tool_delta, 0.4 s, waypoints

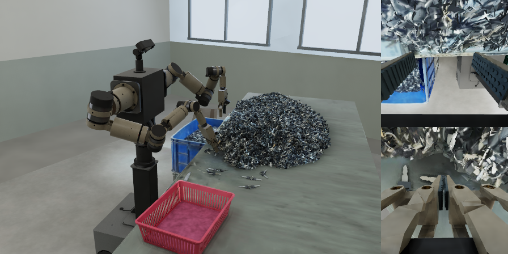R 144 783 1769, 39 89 24, 52 0 -86, 2. L 223 733 2244, 2 100 -3, -36 -2 -93, 76. Camera 820, 0 34 94, 100 0 0

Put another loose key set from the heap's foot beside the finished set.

R505505478499500502498
